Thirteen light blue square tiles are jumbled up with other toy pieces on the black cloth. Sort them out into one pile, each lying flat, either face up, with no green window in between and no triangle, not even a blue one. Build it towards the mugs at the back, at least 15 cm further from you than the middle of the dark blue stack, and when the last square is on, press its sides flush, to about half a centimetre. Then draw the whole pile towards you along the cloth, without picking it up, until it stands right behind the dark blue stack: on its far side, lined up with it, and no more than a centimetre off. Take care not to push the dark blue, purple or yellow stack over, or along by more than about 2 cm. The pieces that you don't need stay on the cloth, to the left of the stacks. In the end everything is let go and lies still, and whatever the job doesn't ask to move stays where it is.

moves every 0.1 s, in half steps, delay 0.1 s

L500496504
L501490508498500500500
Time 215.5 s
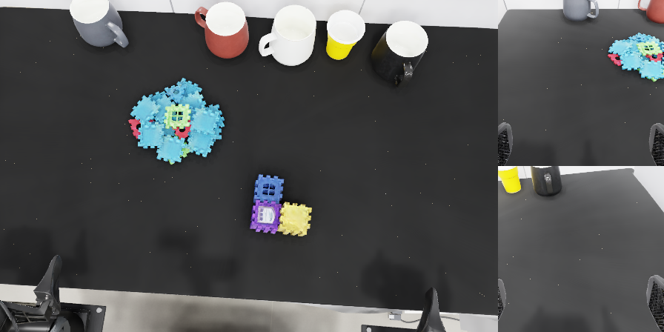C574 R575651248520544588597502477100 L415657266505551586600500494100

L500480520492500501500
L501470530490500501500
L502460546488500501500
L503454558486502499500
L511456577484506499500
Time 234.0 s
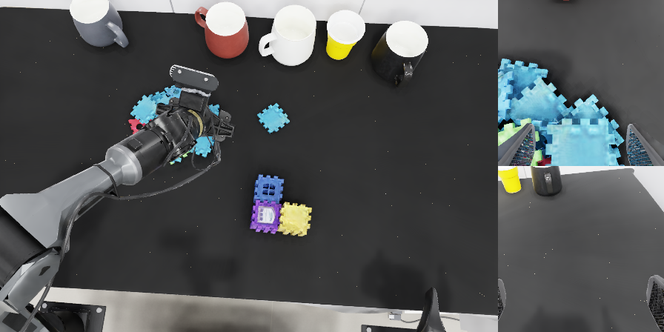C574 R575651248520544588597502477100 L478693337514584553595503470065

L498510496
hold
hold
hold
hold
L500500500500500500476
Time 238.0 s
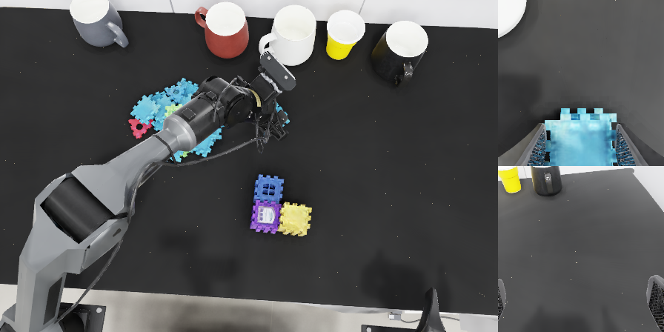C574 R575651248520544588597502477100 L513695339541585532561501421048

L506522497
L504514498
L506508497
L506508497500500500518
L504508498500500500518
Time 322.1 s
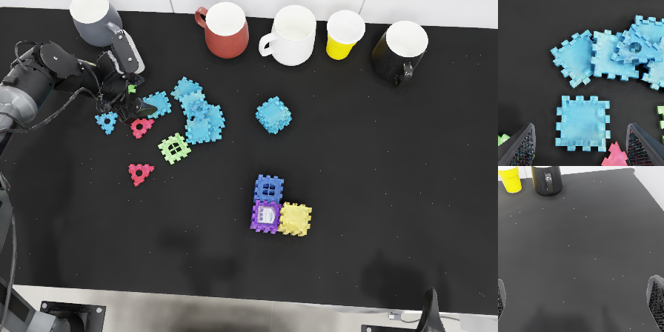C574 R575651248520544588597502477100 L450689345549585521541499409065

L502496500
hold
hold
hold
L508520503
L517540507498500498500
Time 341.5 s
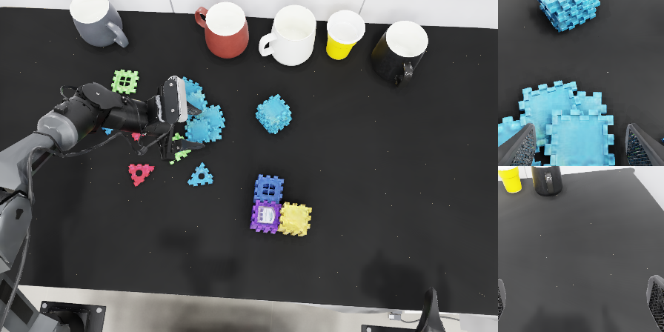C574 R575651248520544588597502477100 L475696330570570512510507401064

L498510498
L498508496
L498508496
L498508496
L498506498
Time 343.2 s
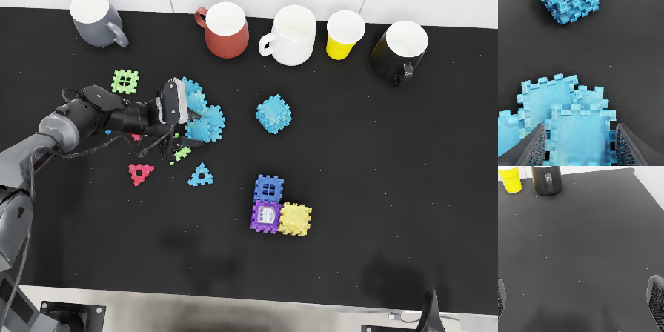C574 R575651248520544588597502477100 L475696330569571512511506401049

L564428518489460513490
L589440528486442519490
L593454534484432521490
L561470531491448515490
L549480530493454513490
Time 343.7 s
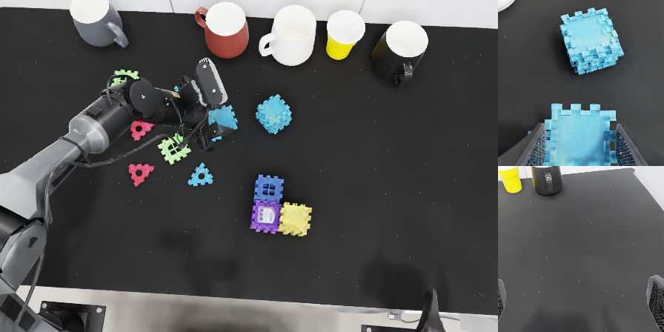C574 R575651248520544588597502477100 L491686333553581525543500410049

L547488528493458513490
L542488526493462511490
L534488517495470508490
L515492513499482506490
L505494510500490504490
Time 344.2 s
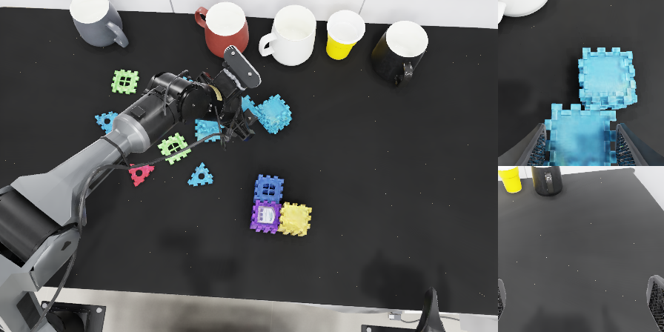C574 R575651248520544588597502477100 L498685336542586531560500420049

L501494508
L501492508
L501492506
L501490506
L501492506
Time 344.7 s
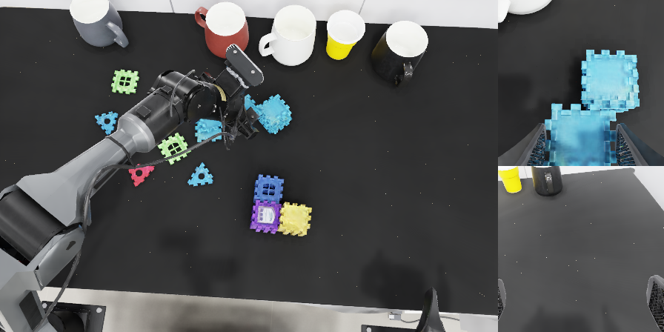C574 R575651248520544588597502477100 L498685337540586531561500421049

L502494504
hold
hold
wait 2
L524504502
L549506504
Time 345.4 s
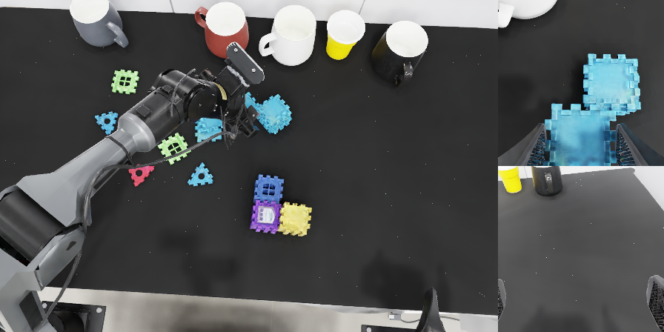C574 R575651248520544588597502477100 L499684337540586532562501421049

L569510504
L577512505
L556516503
L534518501500498500490
L512520501
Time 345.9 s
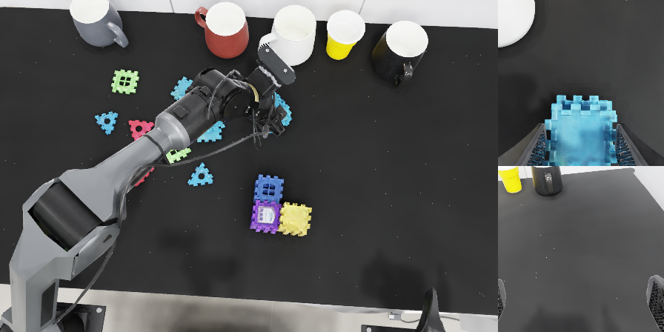C574 R575651248520544588597502477100 L512688338540586532561501421049

L504520504
L503512506
L500508504
L500504502500498500518
L498504500500498500518
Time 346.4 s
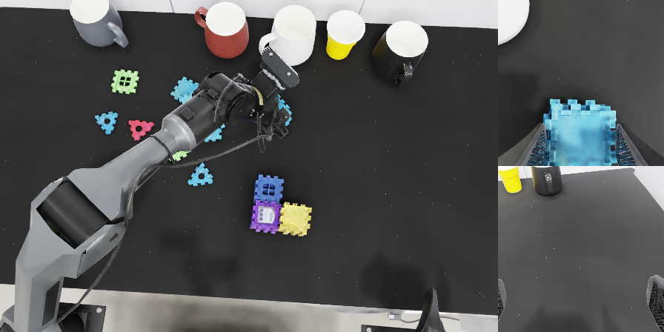C574 R575651248520544588597502477100 L513689338540586532562501421053

L498504500500498500513
hold
hold
hold
hold
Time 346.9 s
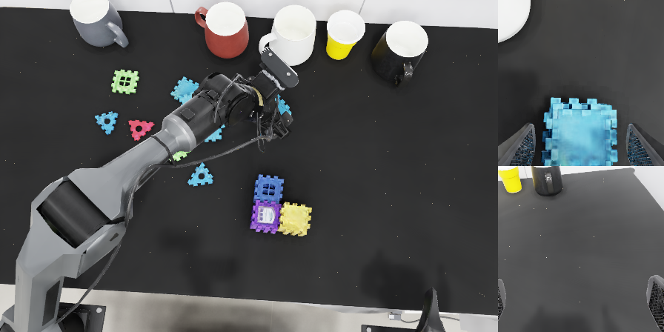C574 R575651248520544588597502477100 L512690338540586532563501422065

L496480500500502500500
L492462501
L448458499502518500500
L406458500502530500500
L374478501502538498500
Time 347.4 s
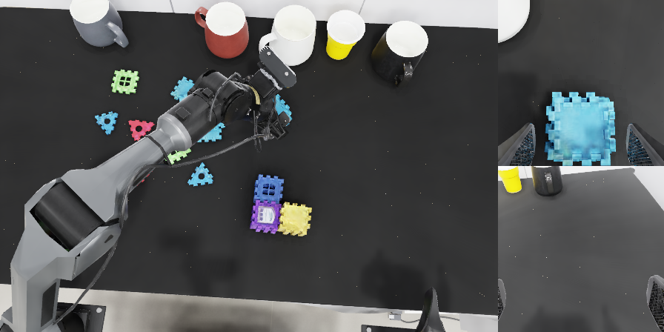C574 R575651248520544588597502477100 L507686337541586529556501417065

L368500502502540498500
L387512498502538498500
L409516496504534496500
L437510493502524496500
L457506492500518496500
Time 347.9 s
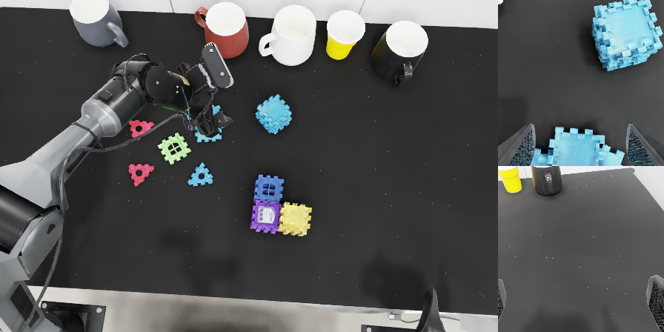C574 R575651248520544588597502477100 L483689338548586520535502407065

L477498494500510498500
L490494495500506498500
L497492494
L497492494
L500492496
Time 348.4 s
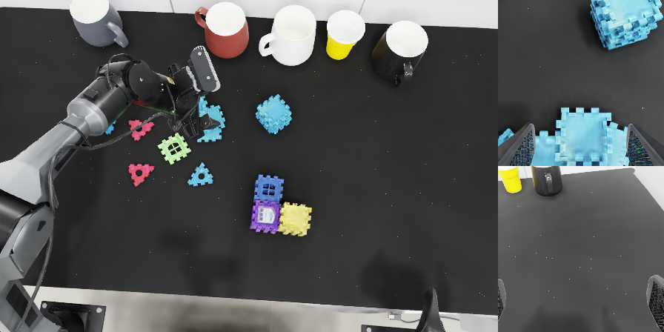C574 R575651248520544588597502477100 L481689338548586519533502406065

L500492496
L500494496
L500496498
hold
hold
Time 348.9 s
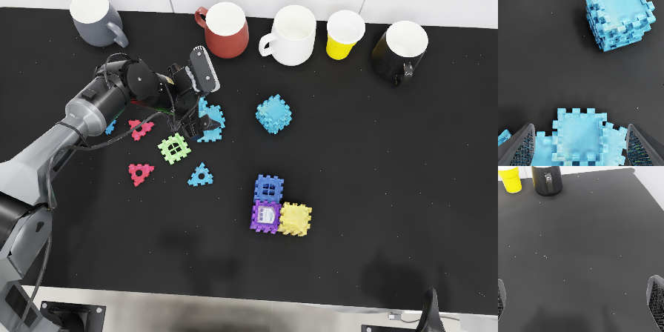C574 R575651248520544588597502477100 L481688337549585518532501405065

hold
L508516503498500498500
L517532507
L519546508496498498500
L519554510
L515548509
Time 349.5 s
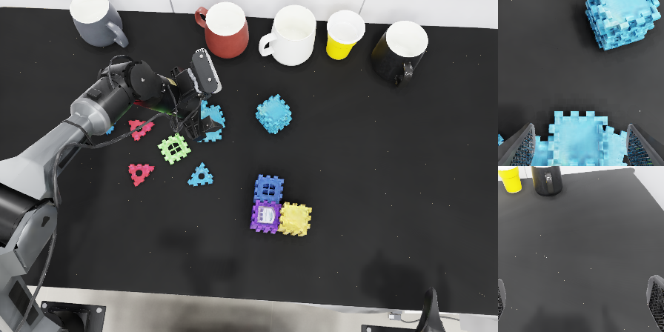C574 R575651248520544588597502477100 L482694338550585516533499406065

L513540507
L508530503
L506520499
L506514499
L506512499
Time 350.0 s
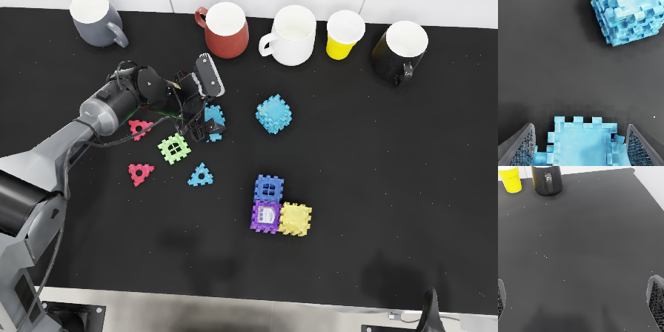C574 R575651248520544588597502477100 L483697338550585517533499406065

L506510499
L506510499
L504510500
L502508500
L502504500
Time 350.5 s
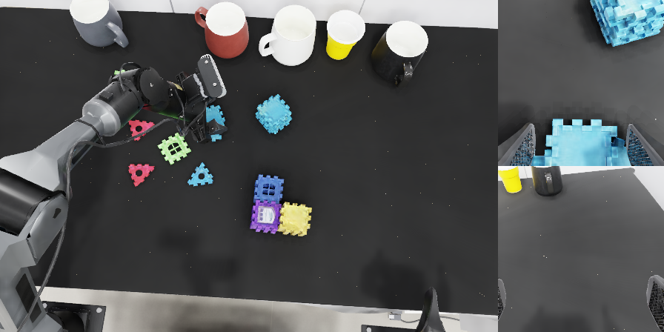C574 R575651248520544588597502477100 L484698338550585517533499406065

hold
hold
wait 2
L498500500500500500476
L500498500500500500476
L500500500500500500486
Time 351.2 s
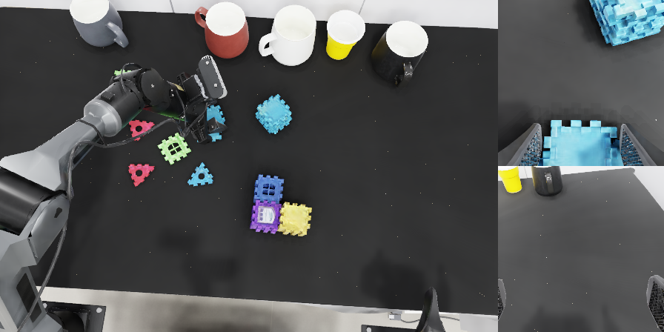C574 R575651248520544588597502477100 L484699338550585517533499406049

L500500500500500500493
L500500500500500500493
L500498500500500500493
L500476500
L500452500
L524422500500486500490
L548396500502474500490
L572416500502460502490
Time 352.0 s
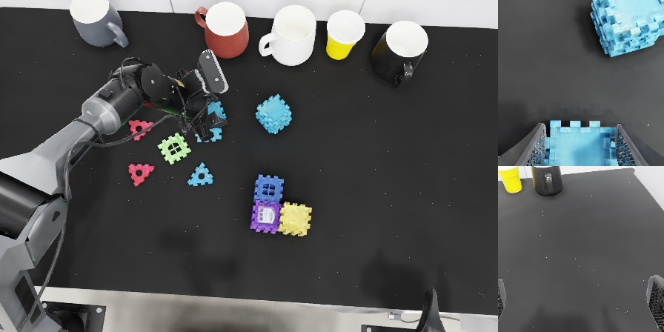C574 R575651248520544588597502477100 L487691338549585519538499408049

L580444499500452502490
L564472500500458502490
L547486506502466502490
L523494510502480502490
L509494511504490500490
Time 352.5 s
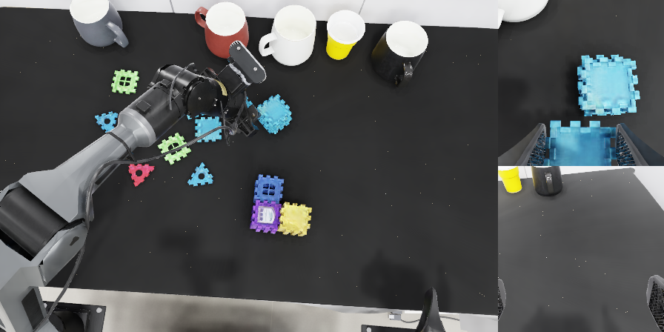C574 R575651248520544588597502477100 L500685337541586529559499420049

L501492512504494500490
L499490510
L499490510
L501490508
L501492506
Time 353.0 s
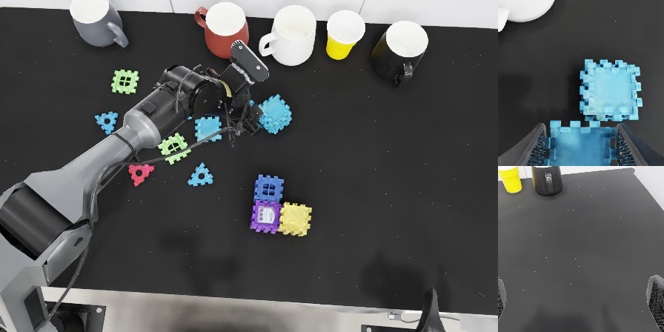C574 R575651248520544588597502477100 L500684338540586531561500421049

L500496504
L500496502
hold
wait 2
L526500504
L551502506
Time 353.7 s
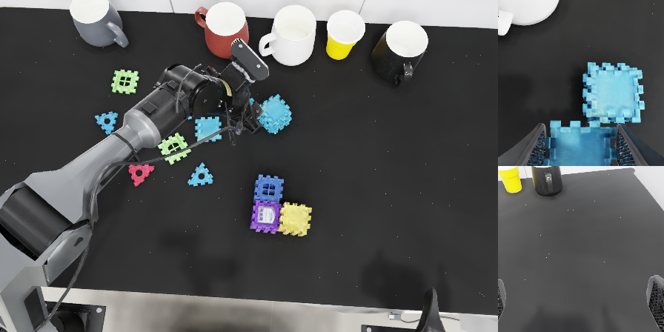C574 R575651248520544588597502477100 L501683339540586532562501421049

L571508506
L577518503
L554526501
L532528497496502504490
L508530497
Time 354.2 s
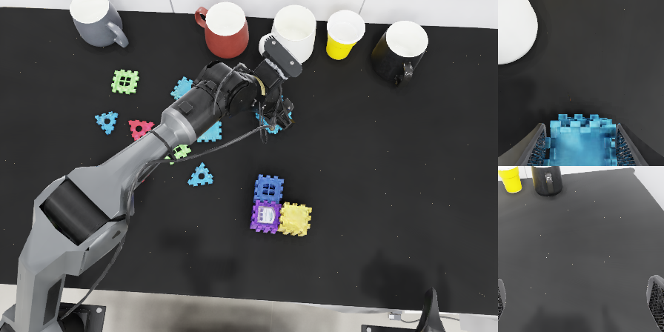C574 R575651248520544588597502477100 L515685340541585533561501421049

L500528498
L498520498
L496516498
L496514496498500502518
L496512496498500502518
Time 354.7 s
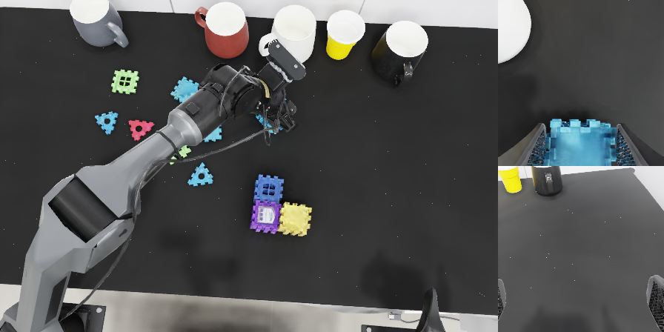C574 R575651248520544588597502477100 L516687341541585533561501421053

L496512496498500502513
L496512496
L496508498
L498506498
hold
